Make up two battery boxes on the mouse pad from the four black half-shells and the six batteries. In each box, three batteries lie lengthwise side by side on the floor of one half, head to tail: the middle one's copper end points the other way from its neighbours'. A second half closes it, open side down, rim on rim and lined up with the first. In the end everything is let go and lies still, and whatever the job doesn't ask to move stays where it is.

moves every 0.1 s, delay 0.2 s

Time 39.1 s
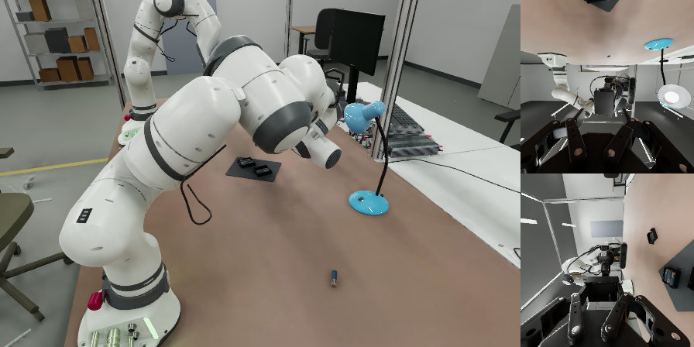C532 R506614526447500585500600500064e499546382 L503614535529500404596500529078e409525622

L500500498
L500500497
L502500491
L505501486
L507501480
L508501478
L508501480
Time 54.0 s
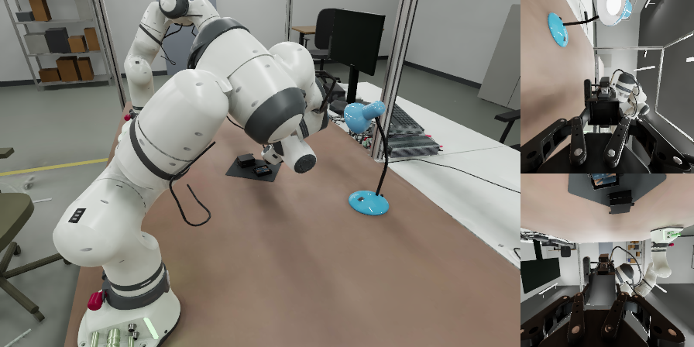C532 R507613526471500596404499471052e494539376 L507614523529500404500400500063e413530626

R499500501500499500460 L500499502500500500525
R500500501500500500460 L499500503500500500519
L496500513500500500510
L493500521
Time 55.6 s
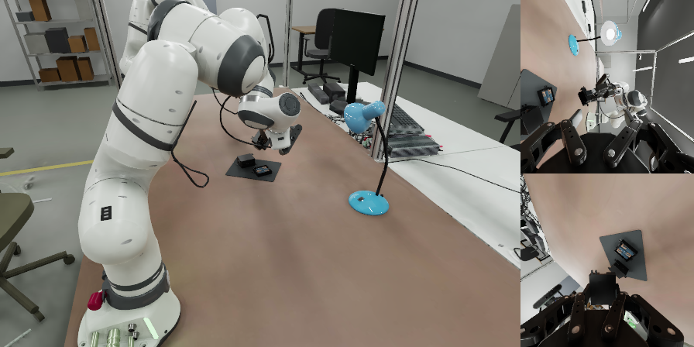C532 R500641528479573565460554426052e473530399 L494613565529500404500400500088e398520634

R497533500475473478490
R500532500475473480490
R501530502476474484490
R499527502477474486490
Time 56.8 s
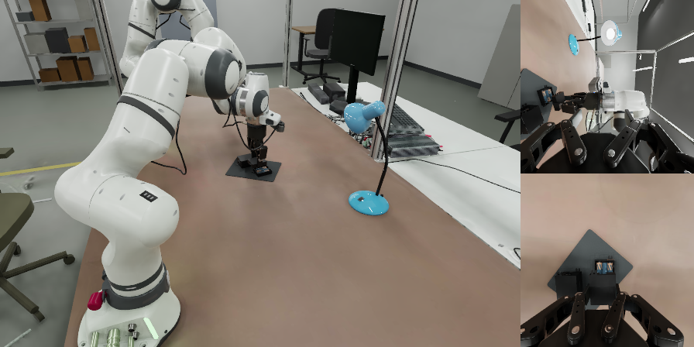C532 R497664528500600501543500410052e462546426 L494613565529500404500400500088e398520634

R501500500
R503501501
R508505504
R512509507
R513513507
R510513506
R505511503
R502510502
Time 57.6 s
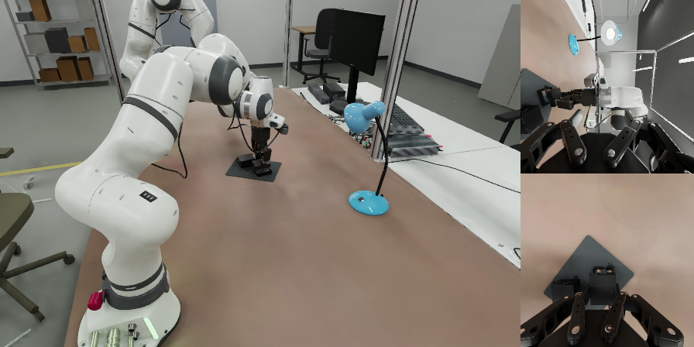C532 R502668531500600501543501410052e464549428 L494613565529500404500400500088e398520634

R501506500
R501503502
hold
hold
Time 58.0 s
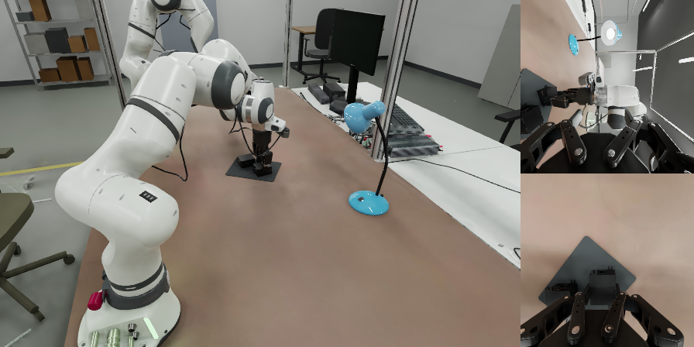C532 R502671531500600501543500410052e465552429 L494613565529500404500400500088e398520634

R500501500499500500516
R500501500499500500516
R500501500500500501516
R500500501500500500509
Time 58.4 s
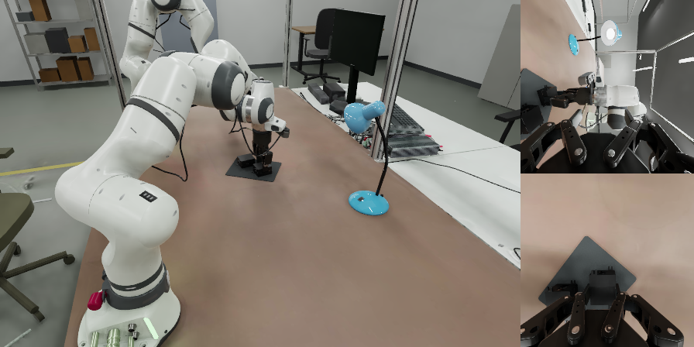C532 R502671531500600500543500410059e465552429 L494613565529500404500400500088e398520634

R500496500
R499492500
R500485498
R500481496
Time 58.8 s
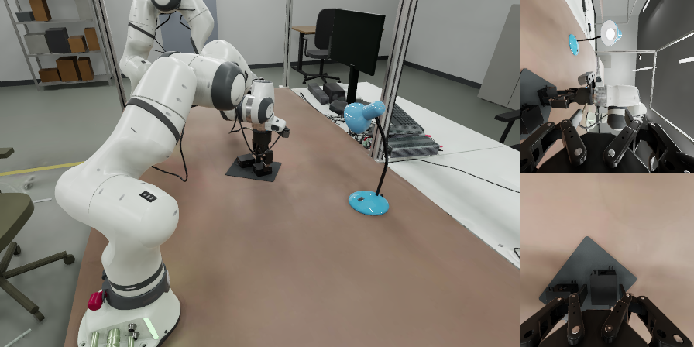C532 R502670531500600500543500410069e464551428 L494613565529500404500400500088e398520634

R499477484
R498476473
R497470459
R497467454
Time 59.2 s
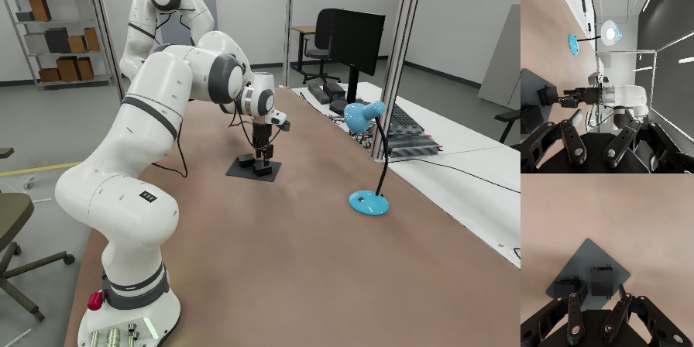C532 R503661526501600499543499410069e463544423 L494613565529500404500400500088e398520634

R496471457
R496477466
R497490482
R498497492
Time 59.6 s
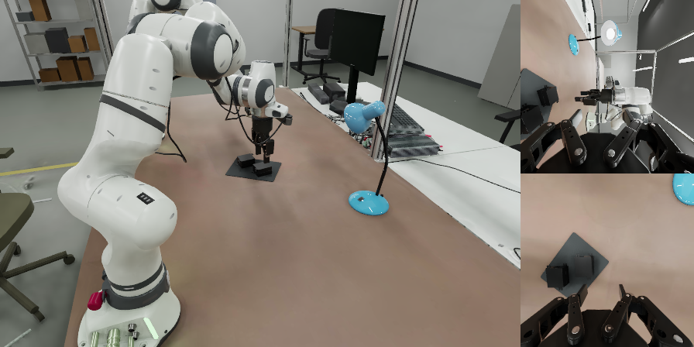C532 R502648510500600500543499410069e459530412 L494613565529500404500400500088e398520634

hold
hold
hold
hold
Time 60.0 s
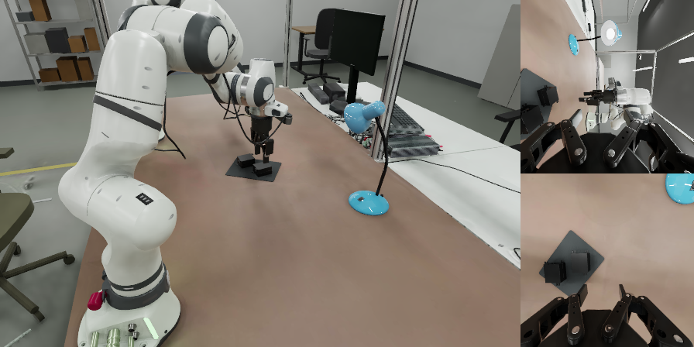C532 R502648508500600500543500410069e458528409 L494613565529500404500400500088e398520634

hold
hold
hold
hold
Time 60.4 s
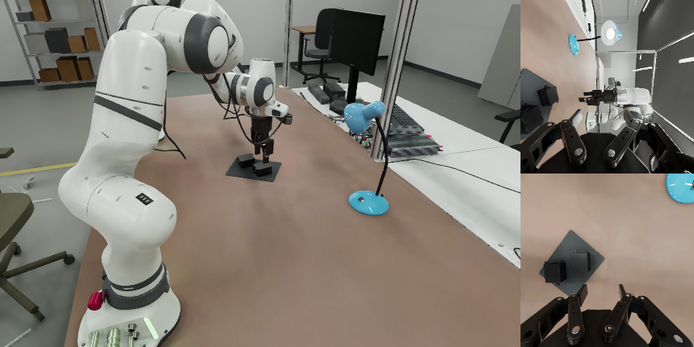C532 R502648508500600500543500410069e458528409 L494613565529500404500400500088e398520634

hold
hold
hold
hold
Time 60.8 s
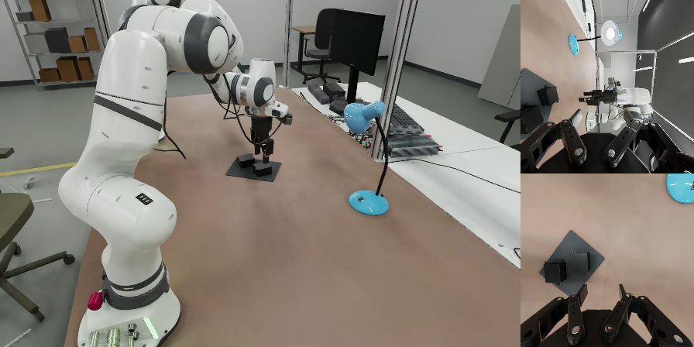C532 R502648508500600500543500410069e458527409 L494613565529500404500400500088e398520634

hold
hold
hold
hold
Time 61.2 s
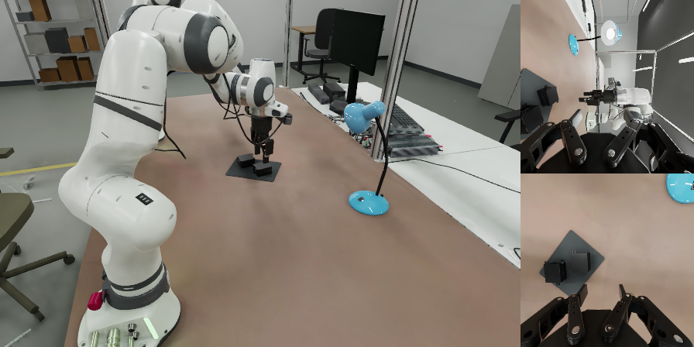C532 R501648508500600500543500410069e458527409 L494613565529500404500400500088e398520634

done
